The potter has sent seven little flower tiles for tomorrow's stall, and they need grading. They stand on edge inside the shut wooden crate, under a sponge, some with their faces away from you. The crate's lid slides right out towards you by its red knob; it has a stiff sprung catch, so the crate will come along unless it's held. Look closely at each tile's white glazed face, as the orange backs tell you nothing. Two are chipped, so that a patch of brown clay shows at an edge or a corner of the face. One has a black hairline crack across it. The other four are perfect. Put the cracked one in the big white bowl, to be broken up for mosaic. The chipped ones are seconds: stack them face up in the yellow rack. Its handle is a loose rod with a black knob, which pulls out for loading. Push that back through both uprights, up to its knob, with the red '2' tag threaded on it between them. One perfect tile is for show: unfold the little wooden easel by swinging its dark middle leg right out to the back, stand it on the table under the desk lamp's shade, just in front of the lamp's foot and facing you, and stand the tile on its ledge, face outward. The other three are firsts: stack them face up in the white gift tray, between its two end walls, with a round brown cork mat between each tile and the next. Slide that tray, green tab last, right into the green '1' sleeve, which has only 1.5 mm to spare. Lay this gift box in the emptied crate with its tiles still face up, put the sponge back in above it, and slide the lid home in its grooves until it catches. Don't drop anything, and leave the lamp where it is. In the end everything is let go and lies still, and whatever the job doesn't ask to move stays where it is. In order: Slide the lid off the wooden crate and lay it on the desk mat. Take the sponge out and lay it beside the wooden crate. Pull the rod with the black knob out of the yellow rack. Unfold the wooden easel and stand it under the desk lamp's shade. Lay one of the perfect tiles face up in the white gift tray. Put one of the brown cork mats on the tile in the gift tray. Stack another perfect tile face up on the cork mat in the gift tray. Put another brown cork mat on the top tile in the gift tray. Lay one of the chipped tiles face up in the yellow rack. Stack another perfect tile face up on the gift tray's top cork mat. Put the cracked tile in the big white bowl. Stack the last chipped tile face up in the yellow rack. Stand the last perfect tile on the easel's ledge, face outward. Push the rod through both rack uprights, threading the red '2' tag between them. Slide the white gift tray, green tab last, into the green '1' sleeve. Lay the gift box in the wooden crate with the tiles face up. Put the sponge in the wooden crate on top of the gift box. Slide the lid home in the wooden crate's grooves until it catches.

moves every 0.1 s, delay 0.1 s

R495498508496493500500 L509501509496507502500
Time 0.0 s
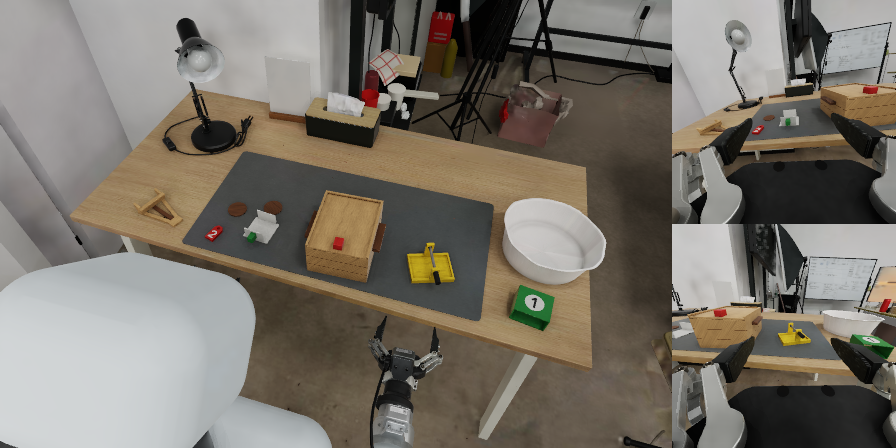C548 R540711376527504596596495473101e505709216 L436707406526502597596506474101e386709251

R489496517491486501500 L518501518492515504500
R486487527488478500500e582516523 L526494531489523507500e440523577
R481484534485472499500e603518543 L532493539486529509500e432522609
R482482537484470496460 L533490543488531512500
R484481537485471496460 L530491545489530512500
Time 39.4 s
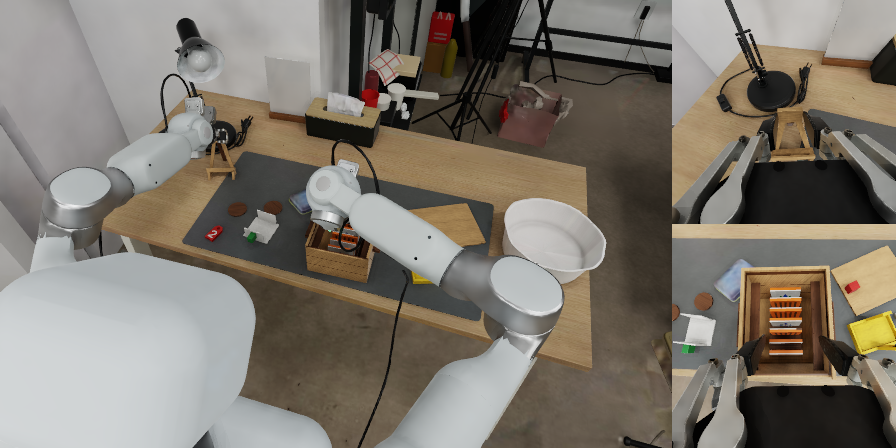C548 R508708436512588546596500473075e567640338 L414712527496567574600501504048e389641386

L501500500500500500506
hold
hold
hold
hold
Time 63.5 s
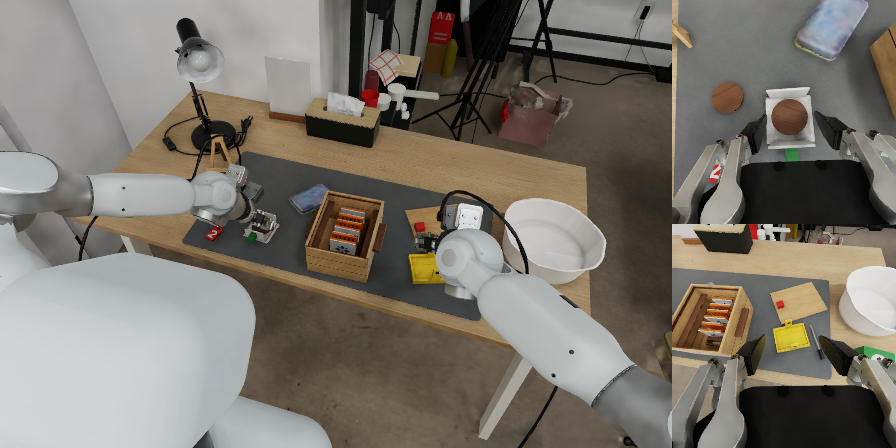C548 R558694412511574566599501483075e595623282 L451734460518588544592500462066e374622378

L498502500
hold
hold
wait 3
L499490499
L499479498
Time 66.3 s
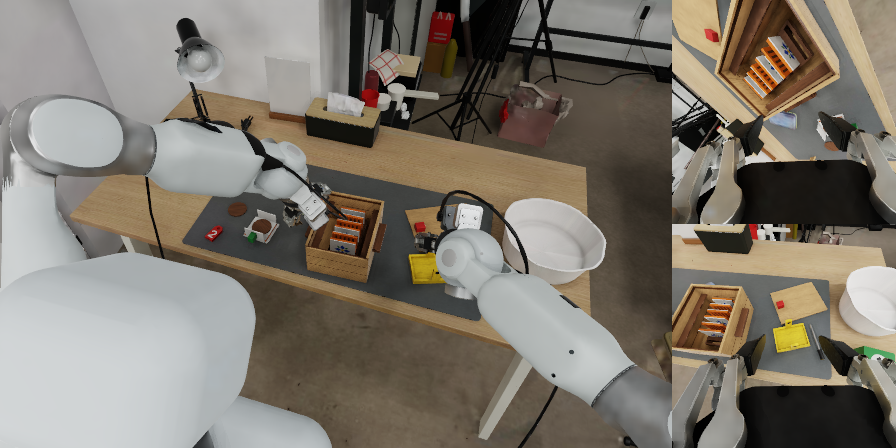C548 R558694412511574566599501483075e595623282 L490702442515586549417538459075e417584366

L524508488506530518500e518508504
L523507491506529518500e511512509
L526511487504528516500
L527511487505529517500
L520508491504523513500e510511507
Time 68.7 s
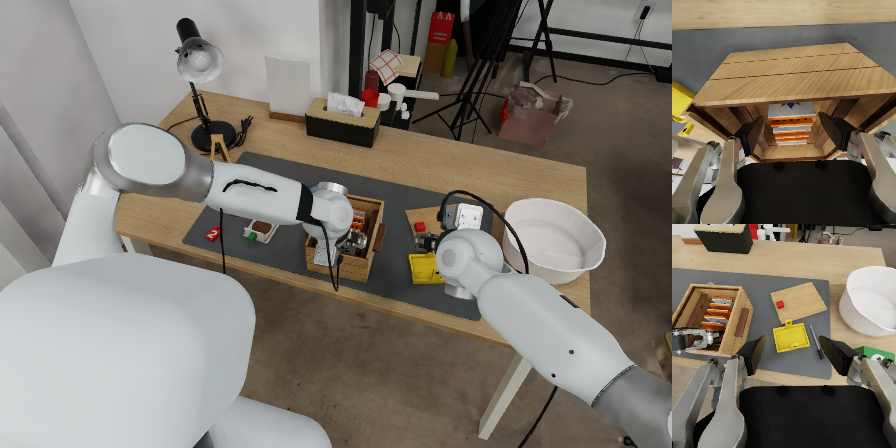C548 R558694412511574566599501483075e595623282 L505723438513585551404499527075e427604378

L500507498499499499460
L502502499499500499460
L500500501500500500460
L500500501500500500460
L500500501500500500460
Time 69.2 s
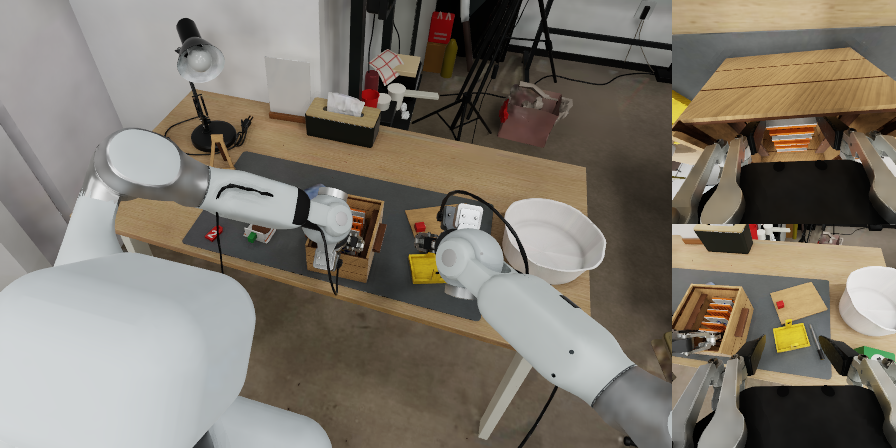C548 R558694412511574566599501483075e595623282 L505725437514585550404500527066e423609381

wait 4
L500495500
L500490501
L500481502e486503503
L500475502e482504504
L502471501
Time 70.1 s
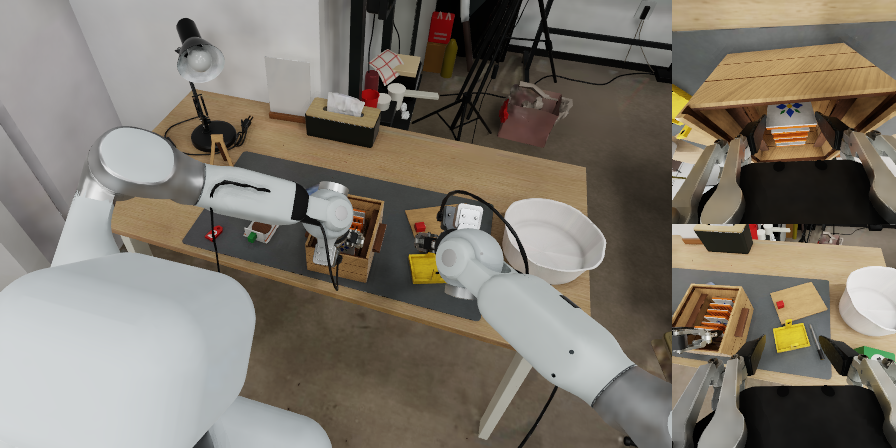C548 R558694412511574566599501483075e595623282 L505720438513585550404499527066e420609381

L502469501
L501456501e485491498
L500446502500498499490e481491497
L497453503497490494490
L491465505495482491490
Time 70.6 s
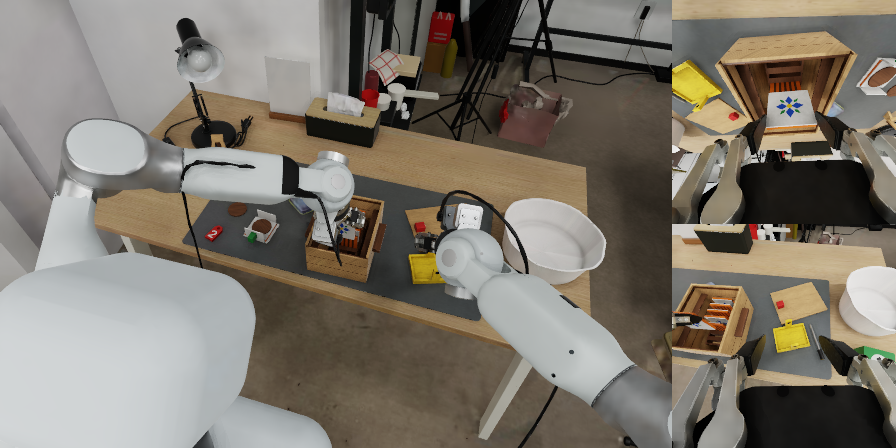C548 R558694412511574566599501483075e595623282 L504700438513586549402502521066e413607381

L482478508493475488490
L480482508492472487490e478509504
L477486508491470486490e477512504
L479490505490470485490
L477492506491469485490
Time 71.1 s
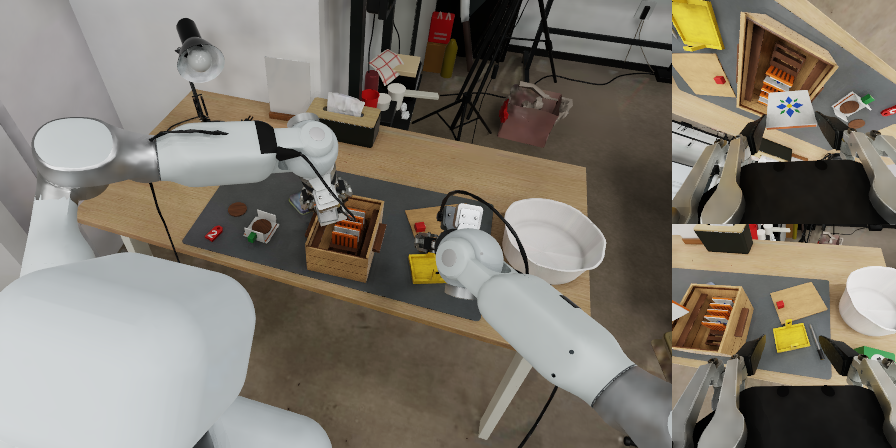C548 R558694412511574566599501483075e595623282 L494693441510591541408524470066e403609382

L477493507492469485490
L476495507493469486490
L475495507494469485490
L475496506495470485490
L474498505496470485490
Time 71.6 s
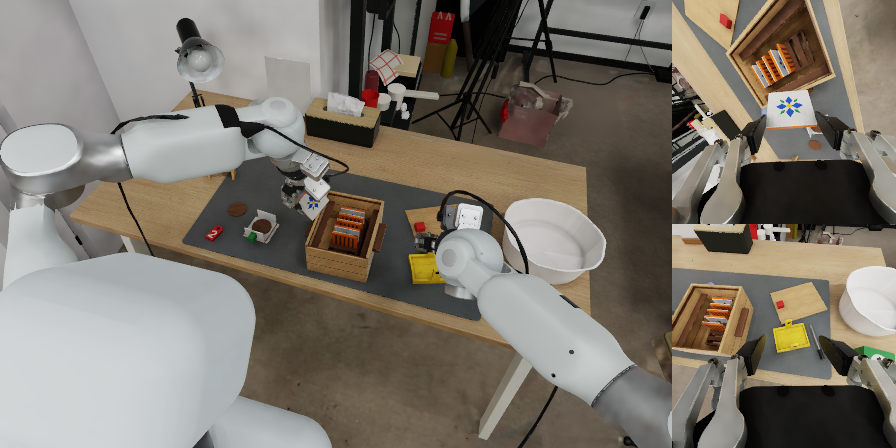C548 R558694412511574566599501483075e595623282 L481690445513592537448538423066e392610380

L476501504497470485490
L475502504497470485490e502424463
L462501513499464486490e511415456
L451503519499458483490e500438462
L448511519500456481490e484467472
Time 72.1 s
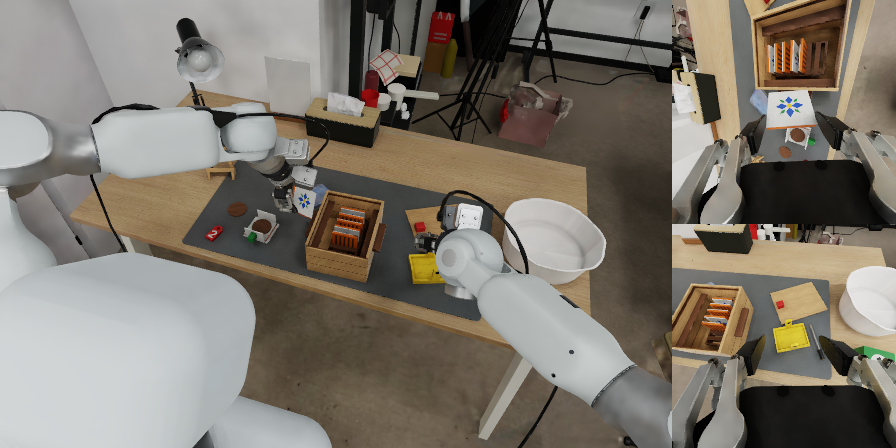C548 R558694412511574566599501483075e595623282 L476692445520591537496539408066e384600373

L448518517500456479490e469494484
L454527510499461479490e459515493
L465533504499469480490
L477537500500474479490
L479540499500474478490
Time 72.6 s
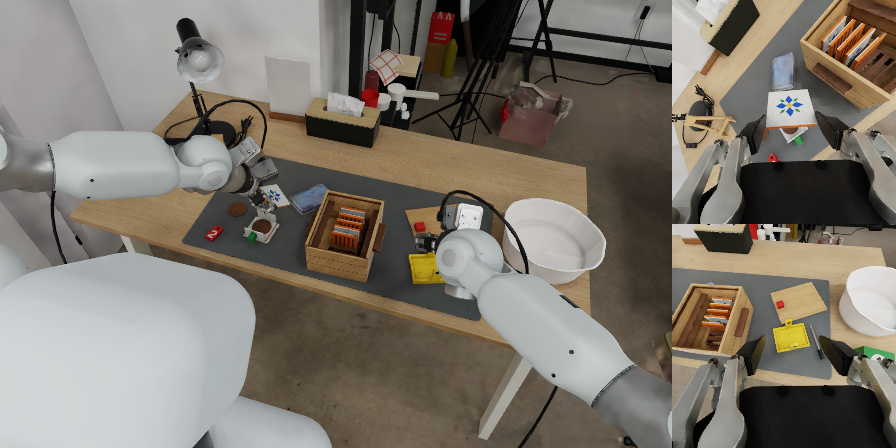C548 R558694412511574566599501483075e595623282 L457705454525580555569525432066e369604368

L479543499500474477490e473536501
L479543499501474477490e477539502
L482536498500480484490
L488528495499486489490
L498511498500494494490
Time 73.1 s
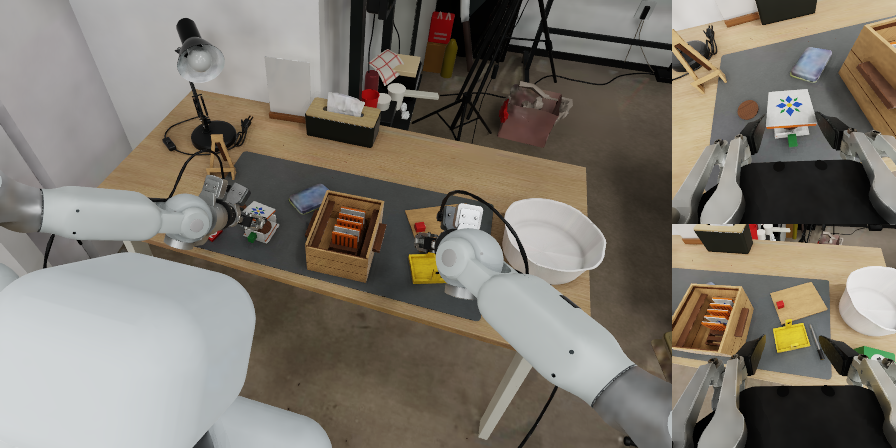C548 R558694412511574566599501483075e595623282 L449719455526570566592502461066e360617369

L499506497
hold
hold
hold
L501506500498500500490
L501513500496500501490
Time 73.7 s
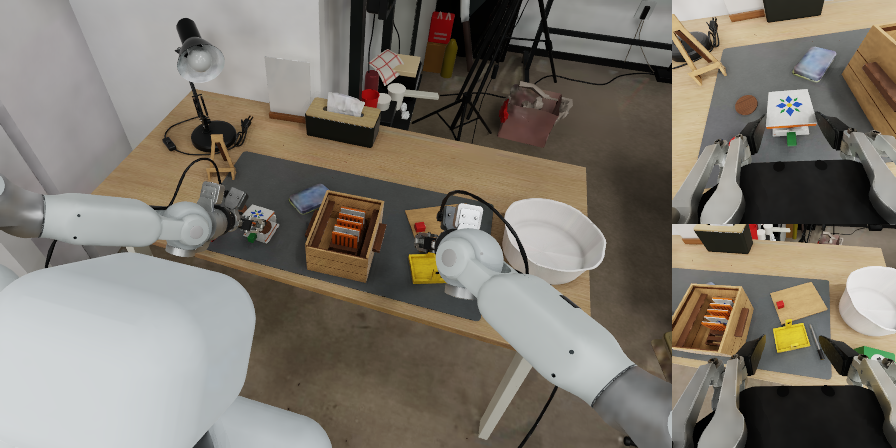C548 R558694412511574566599501483075e595623282 L449722455527571565592500462066e360620369

L500518500496500501490
L501518501
L502513505502500499490
L504508508505500498490
L501510504510500497490
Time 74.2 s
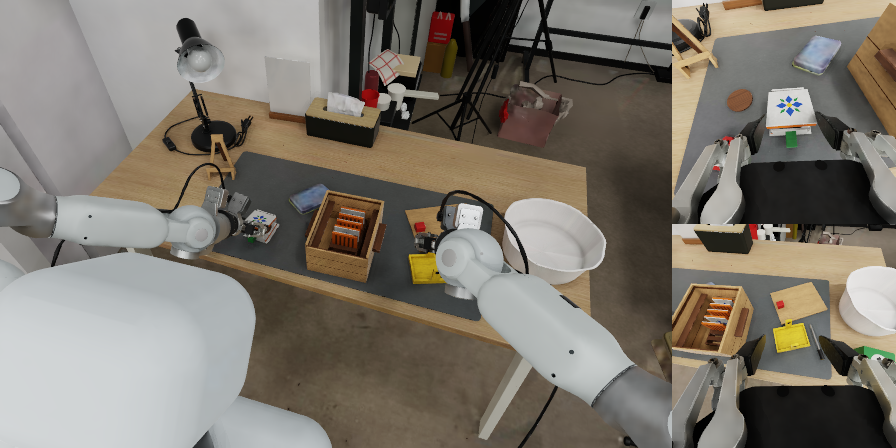C548 R558694412511574566599501483075e595623282 L450728457528570566592499462066e362624372

L500515499513500496490
L498522492511500495490e494528502
L497525491509500496490e496530502
L497521491504500498490
L498512493
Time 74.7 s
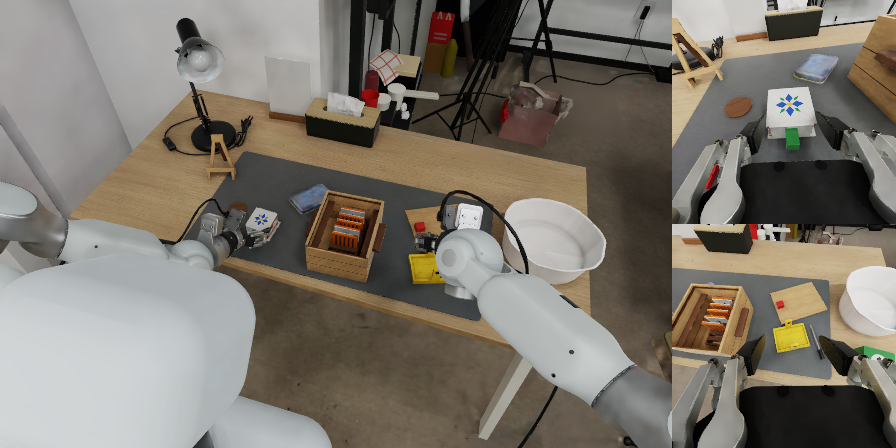C548 R558694412511574566599501483075e595623282 L449734456532554578592500462066e361632373

L500500500500500500514
L500500500500500500513
L499500500500500500511
hold
hold
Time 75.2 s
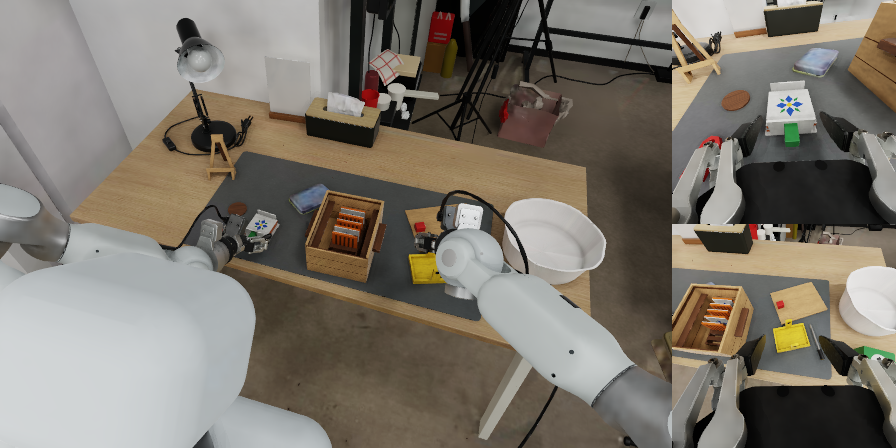C548 R558694412511574566599501483075e595623282 L449734456532553578592500462078e361633373

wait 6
L499491497
L498483494
L496474493499500500500
L494469492497500501500
L482478511488500504495
